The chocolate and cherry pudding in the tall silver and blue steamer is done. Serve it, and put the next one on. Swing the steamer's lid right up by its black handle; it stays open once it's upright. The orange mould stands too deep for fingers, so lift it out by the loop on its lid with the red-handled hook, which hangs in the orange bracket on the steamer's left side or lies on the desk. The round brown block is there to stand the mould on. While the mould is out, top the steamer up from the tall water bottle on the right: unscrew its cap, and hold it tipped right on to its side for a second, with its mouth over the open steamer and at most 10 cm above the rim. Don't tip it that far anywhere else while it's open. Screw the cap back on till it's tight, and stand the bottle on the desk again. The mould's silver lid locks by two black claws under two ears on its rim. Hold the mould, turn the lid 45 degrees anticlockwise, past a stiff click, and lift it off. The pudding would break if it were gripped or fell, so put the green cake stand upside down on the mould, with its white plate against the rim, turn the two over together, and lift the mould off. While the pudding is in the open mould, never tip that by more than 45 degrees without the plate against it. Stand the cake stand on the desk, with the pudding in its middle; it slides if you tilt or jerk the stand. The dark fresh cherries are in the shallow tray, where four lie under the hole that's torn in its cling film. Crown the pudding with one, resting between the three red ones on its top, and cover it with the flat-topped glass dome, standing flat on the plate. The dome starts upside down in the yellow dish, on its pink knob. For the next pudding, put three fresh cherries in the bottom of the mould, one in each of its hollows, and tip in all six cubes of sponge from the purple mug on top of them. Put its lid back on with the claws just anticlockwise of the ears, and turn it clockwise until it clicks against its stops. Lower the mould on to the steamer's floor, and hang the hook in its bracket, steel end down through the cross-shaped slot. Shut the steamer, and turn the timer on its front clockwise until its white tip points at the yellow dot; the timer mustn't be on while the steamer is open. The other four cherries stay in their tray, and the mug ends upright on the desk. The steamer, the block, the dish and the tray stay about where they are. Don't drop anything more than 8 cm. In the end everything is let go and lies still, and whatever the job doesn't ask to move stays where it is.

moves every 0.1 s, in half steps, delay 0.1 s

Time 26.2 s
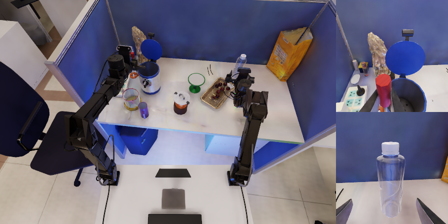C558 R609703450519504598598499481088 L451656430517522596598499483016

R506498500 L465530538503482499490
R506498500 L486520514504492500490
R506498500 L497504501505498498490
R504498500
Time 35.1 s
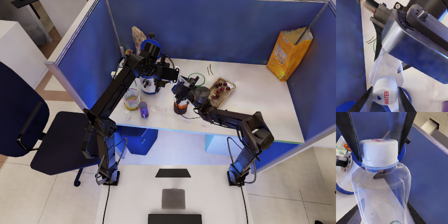C558 R510670403446505584560432542055 L501658396556574538477558422031

L504498501501500498488
L504498501501500498488
L504498500501500498488
L503498499488484491490
L503496499475468482490
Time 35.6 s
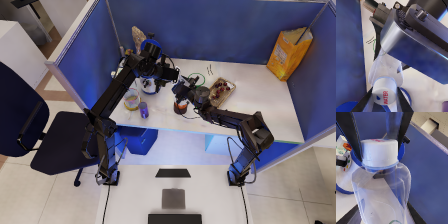C558 R510670404446505584560432542055 L501658396556574539478558421031

L501496498459448472490
L501496498451436465490
L499494497443426458490
L499494497438420455490
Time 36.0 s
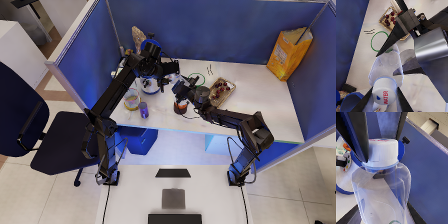C558 R510670404446504584560432542055 L501658396555574539515536408031

L497492497436416453490
L497492497435416452490
L496492499438422455490
L494490498443426459490
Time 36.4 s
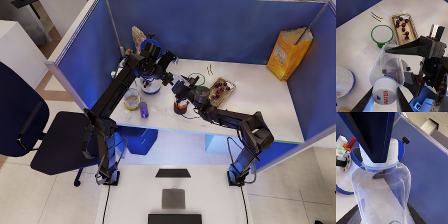C558 R510670404446504584560432542055 L501658395555574539566490425031

L496492499453438465490
L497496501462448471490
L493488497478470483490
L486480493492486493490
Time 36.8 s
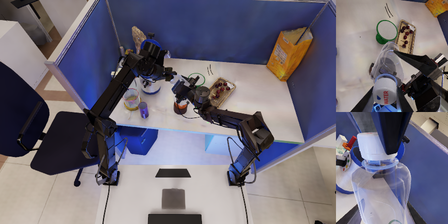C558 R510670404446505584560432542055 L500657395555574538582459461031

L483476489
L481474489
L486480493
L491490495
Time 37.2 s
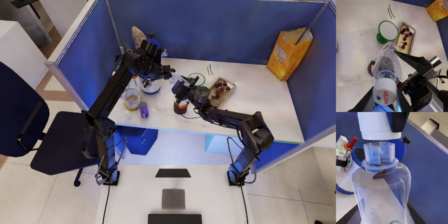C558 R510670404446505584560432543055 L498654393555574539583456465031

L495496496
L495496496
L495496496
L495496496
L497496497
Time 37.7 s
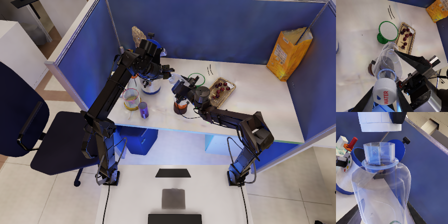C558 R509670404446504584560432543055 L497653393555574539583456466031

hold
hold
hold
hold
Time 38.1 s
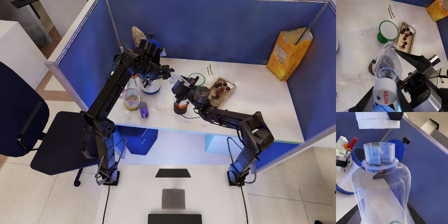C558 R510670404446504584560432543055 L497653393555574539583457465031

L481482487
L463468473
R491490535501504498490 L444474462
R482480570501506496490 L438492455
R475488591503518493490 L461504473
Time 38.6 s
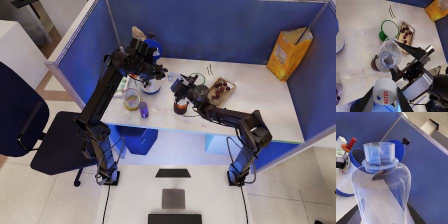C558 R508669407446504584560432542055 L489649387555574539583456465031

R471504596503528486490 L489502494
R464518596500532483490 L505504504
R460520592501532481490 L502506505
R461516592503534482490 L503506503
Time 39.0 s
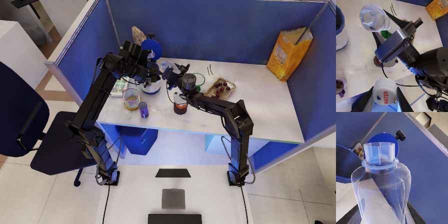C558 R500669429463505593561426528055 L485648384555573539583456465031

R463514593504536482490 L502506505
R468508580507530469490 L503502503
R473502567508526456490 L501502503
R486490537508516443490
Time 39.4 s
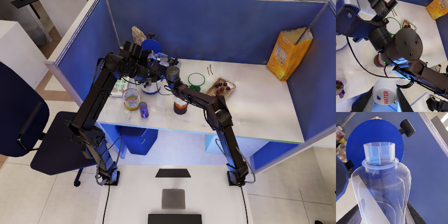C558 R492671444479504598554417514055 L486649385555574539583456465031

R496484511508508437490
R500478500509502435490
R500476500509500435490
R498476499508500433490
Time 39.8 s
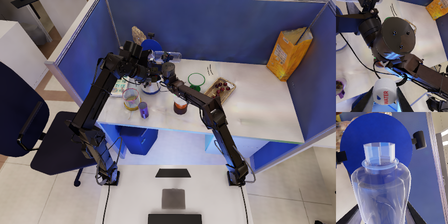C558 R491669447484504599520402507055 L486649385555574539583456465031

R498472499510500433490
R498480499505500457490
R501490498501500479490
R501496498498502493490
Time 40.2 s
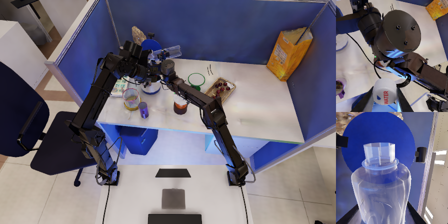C558 R490665447484504599487401502055 L486649385555574539583456465031

R501496498
R501496498
R501496498
R501496498
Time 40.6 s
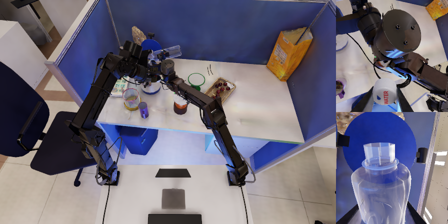C558 R490665447485505599486401503055 L486649385555574539583456465031

R503494499
R502496501
R500496500
R500496500
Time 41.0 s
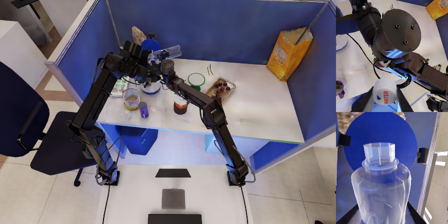C558 R490665447485505599485401503055 L486649385555574539583456465031

hold
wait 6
R503508499497500525490
R503518499492500550490
R503524499491500565490
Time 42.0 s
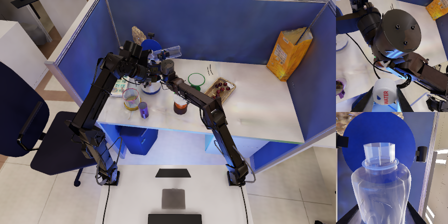C558 R491666447485505599493400504055 L486649385555574539583456465031

R504520500491502571490
R507516498491500571490
R507518498491500571490
R520510469490490562490
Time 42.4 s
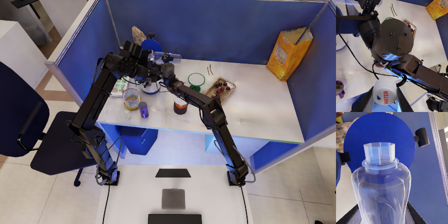C558 R491671446485506599534406511055 L486649385555574539583456465031

R533496440491480554490
R543474418495472541490
R546464406498468533490
R543470401499464525490
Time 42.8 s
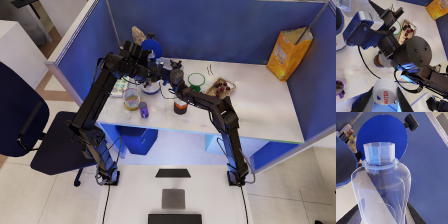C558 R498673434472509595556421524055 L486649385555574539583456465031

R541478402498464523490
R535488406497466520490 L525500518
R532494409496470518490 L551500534
R520506418498480512490 L551512534
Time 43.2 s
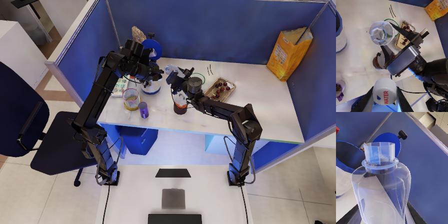C558 R507669415452507588559429538055 L489648387556573539582456464031

R512516428499490508490 L537520527
R505514459500494504490 L523518519
R499504485 L520518516
L513516516
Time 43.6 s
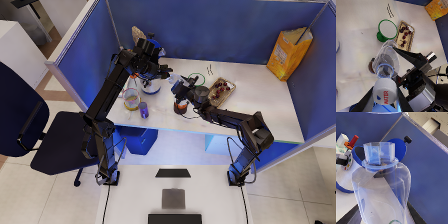C558 R509671404446506584559431543055 L496652391556574538583456464031

L512516513
L512514513
L513514511
L513516511
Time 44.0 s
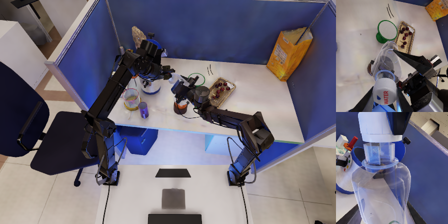C558 R509670404446505584559431542055 L498655393556574538583456464031

L513514511
L512514513
R498504499 L512514513
R496502499 L509510510512514507490
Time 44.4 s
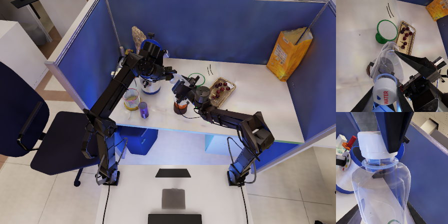C558 R510670404447505585560432542055 L501657395556574538582456464031

R493500495 L505508508524528515490
R491496495 L504506506538544525490
R491496495 L504504506546556532490
R493496495 L502502505554566537490
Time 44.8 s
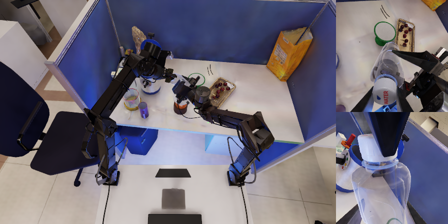C558 R511671404447505585560432542055 L501658395556574538577472442031

R494496498 L503502503559572541490
R496498499 L503500503565578543490
L503500503567582544490
L503500503567582544490
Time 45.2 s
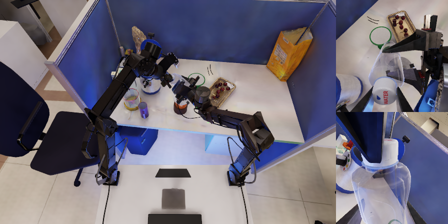C558 R510671404446505584560432542055 L501658396555574538542514411031

L503498503566580541490
L504498501560574539490
L506500502555568535490
L506500502546556530490
